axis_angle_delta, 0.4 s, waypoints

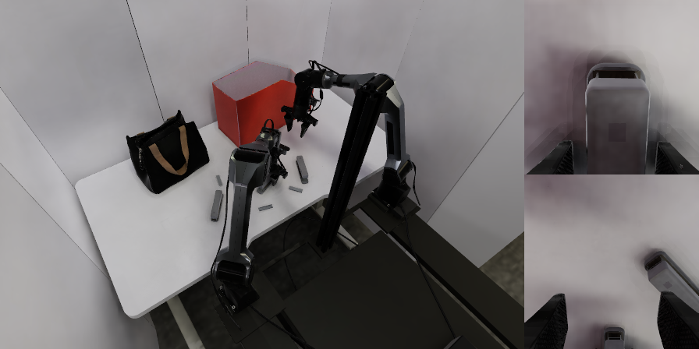R 371 -181 117, -4 14 -99, -93 -37 -1, 51. L 299 -9 14, -2 2 -100, -93 -36 1, 43. Camera -331 437 992, 53 -35 -78, -55 -84 0

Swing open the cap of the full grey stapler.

right position: -0.5 -0.9 0.2; rotation: 0.04 -0.93 0.36 0.1; gripper: 5.0
left position: 0.0 0.4 5.6; rotation: -0.92 -0.39 0.03 4.1; gripper: 4.4
